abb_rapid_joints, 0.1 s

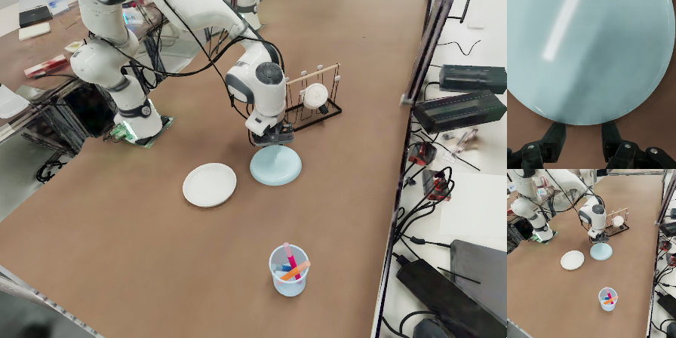R joints 1 29 2 -116 20 135 50, 556 88 23, -15 26 -95, -87 -49 1, 40. Camera 889 -582 738, -36 56 -75, 89 43 -11
MoveAbsJ [1.3,29.4,2.1,-115.9,19.9,135.3,49.7], vmax, fine, tool0;
g_MoveTo 40.0;

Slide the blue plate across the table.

MoveAbsJ [-0.8,32.8,0.5,-111.0,21.8,134.9,52.7], vmax, fine, tool0;
g_MoveTo 40.1;
